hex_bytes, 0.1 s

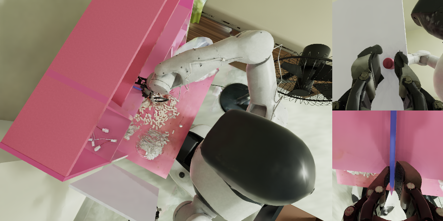R -105 838 243, -41 91 7, 36 9 93, 7. L -68 673 -232, 9 -83 54, 99 3 -11, 17. Camera 1233, 0 99 17, 100 0 0

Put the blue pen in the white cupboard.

7B77F77E48737F5838FFF800800800800800800DDB
